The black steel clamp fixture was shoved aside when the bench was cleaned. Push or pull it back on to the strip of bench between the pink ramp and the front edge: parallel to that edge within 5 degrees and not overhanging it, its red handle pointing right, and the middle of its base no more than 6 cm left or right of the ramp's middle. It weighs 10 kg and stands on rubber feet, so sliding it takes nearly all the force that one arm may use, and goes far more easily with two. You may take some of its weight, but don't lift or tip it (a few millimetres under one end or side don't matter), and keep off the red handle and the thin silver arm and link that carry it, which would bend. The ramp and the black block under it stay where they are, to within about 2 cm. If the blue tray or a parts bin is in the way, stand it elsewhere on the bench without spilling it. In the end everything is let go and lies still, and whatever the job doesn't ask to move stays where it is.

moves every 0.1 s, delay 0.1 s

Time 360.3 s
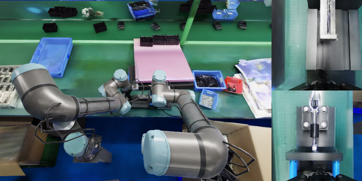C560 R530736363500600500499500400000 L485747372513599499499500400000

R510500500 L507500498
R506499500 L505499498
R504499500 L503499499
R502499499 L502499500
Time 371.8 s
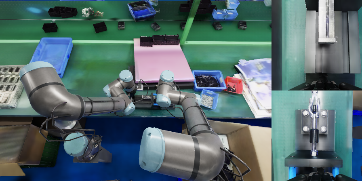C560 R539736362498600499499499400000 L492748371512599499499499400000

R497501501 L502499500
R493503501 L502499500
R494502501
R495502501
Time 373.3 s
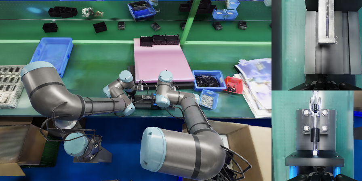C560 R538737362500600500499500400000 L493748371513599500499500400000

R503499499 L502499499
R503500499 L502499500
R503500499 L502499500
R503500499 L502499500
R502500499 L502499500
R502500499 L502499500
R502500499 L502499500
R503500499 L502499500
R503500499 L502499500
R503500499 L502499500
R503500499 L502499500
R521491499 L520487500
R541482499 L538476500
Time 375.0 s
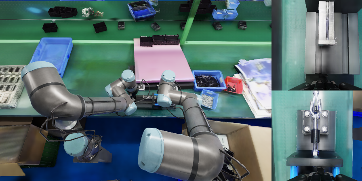C560 R541736362499600500500500400000 L495747371511599499499499400000

R494503501 L494504500
R490505501 L495503500
R491504500 L497502500
R494503499 L498502501
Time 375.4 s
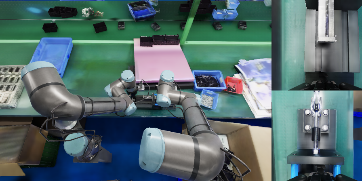C560 R539736363500600500499500400000 L494748371511599499499499400000

R496502499 L498501501
R498501499
hold
hold
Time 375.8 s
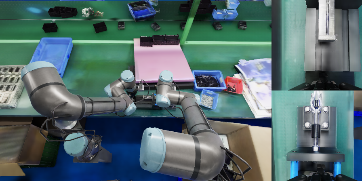C560 R538737363500600500499500400000 L493748371511599499499499400000

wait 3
R505502499500501499500 L504502498500501498500
R509503498 L507503497500501496500
R511501498 L509501497500501496500
R511499499 L509499497500501497500
R508498500 L507498498
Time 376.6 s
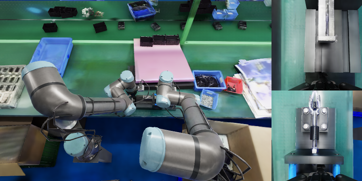C560 R540737362500600500499500400000 L494748371513599499499500400000

R506498500 L505498499
R503498500 L503499499
R502499500 L503499500
R502499500 L503499500
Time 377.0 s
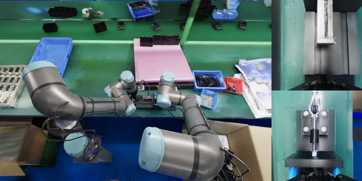C560 R541737362500600500499500400000 L495748370513599499499500400000

R502499500 L503499500
R502499500 L503499500
R502499500 L503499499
R502499500 L503498499
R502499500 L503498499
R502499500 L503498499
R502499500 L503498499
R502499500 L503498500
R521491500 L521487499
R540483500 L539476499
R540483500 L539476499
R500500500500500500500 L500500500500500500500
R500500500
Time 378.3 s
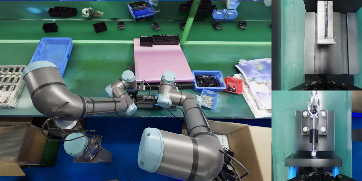C560 R542736361499600500499500400000 L496748370512599499499499400000

R498502501 L504498500
R497502501 L504497500
R492504501 L504498500
R494503501 L502499500
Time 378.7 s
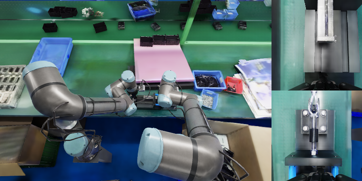C560 R542736361499600500499500400000 L496748370512599499499499400000

R495502500
R497501500
hold
hold
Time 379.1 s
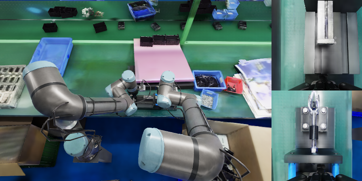C560 R540737361499600500499500400000 L496747370512599499499499400000

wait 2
R503501501 L499503500500500499500
R507503502500500499500 L499505500501500498500
R508501502 L501503500
R509499502 L503500499
R507498501 L503499499
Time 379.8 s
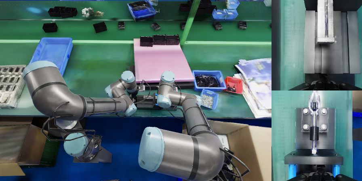C560 R541737362500600500499500400000 L496748370513599500499500400000

R505498501 L503499499
R503498501 L502499499
R502498501 L502499499
R502498501
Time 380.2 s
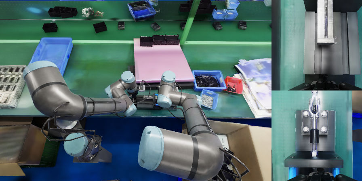C560 R542737362500600500499500400000 L496748370514599500499500400000

R502498501
R502498501
R502499501
R502499501
R502499501
R502499501
R502499501
R502499501
R521491501 L519487500
R540482501 L537476500
R540482501 L537476500
R500500500500500500500 L500500500500500500500
R500500500 L500500500
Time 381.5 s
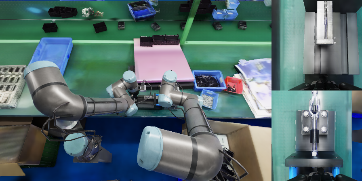C560 R543736362499600499499499400000 L497748370513599500499500400000

R499501501 L497502500
R498501501
R494503501
R495503501
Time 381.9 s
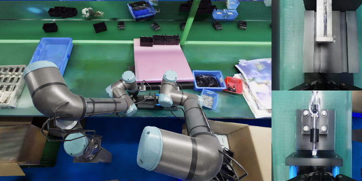C560 R543736362499600499499499400000 L497748370513599500499500400000

R495503500
R496502500
R498502499
hold
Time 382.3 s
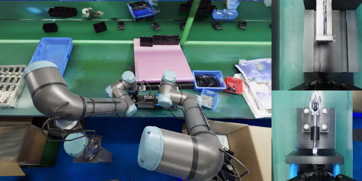C560 R542737362499600500499500400000 L497748370513599500499500400000

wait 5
R502500500500500499500 L503501501
R505501500 L505502502
R507499500 L507500502
R508497500 L507498501
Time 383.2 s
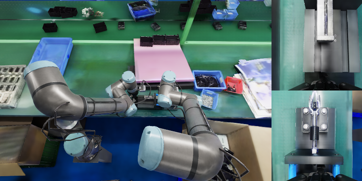C560 R542737362500600500499500400000 L497748370513599500499500400000

R507497501 L506497501
R505497500 L504498500
R503498501 L503498500
R502498501 L503499500
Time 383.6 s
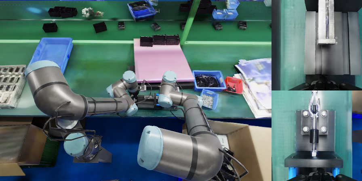C560 R544737362500600499499499400000 L498748370512599500499500400000

R502498501 L503499500
R502498501 L503499500
R502498501 L503499500
R502498501 L503498500
R502498501 L503498500
R502498501 L503498499
R502498501 L503498499
R502498501 L503498499
R502498501 L503498500
R521490501 L521487499
R540482501 L539475499
R540482502 L539475499
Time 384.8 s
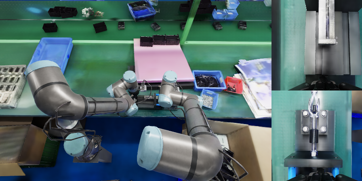C560 R544737361499600499499499400000 L498748370512599500499500400000

R500500500500500500500 L500500500500500500500
R500500500 L500500500
R498501501 L496503500
R497502501 L498502500
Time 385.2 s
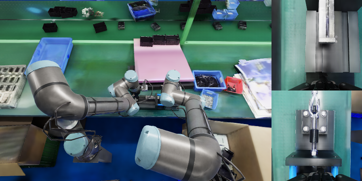C560 R546735361498600499500499400000 L499747370511599500499500400000

R492503501 L498502500
R493503501 L498501500
R494503500
R497502500
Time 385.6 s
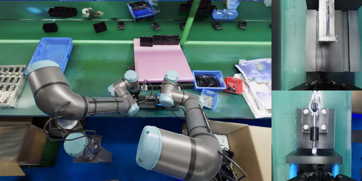C560 R545736362499600499500499400000 L499747370511599500499500400000

hold
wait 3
R503502501500500499500 L503502500500500499500
R506504501501501498500 L506504500500501497500
R508502501 L507502500
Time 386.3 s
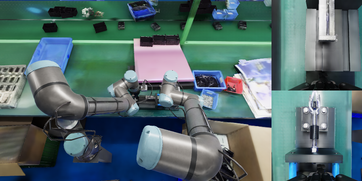C560 R544736362499600499499499400000 L499748370511599500499500400000

R509499500 L507501500
R507498500 L506500500
R505498500 L504500500
R503498500 L503500500
